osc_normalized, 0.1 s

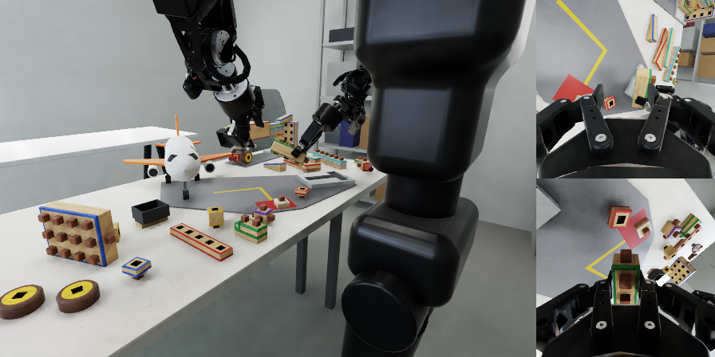R 328 -78 117, 28 68 -68, -53 70 48, 32. L 359 53 184, 24 -69 -68, 8 -69 72, 59. Camera -131 587 296, 62 -73 -29, -77 -64 0

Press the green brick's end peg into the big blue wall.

[0.004, 0.078, 0.022, 0.026, -0.013, 0.064, 1.00, 0.000, 0.000, 0.000, 0.000, 0.000, 0.000, -0.34]
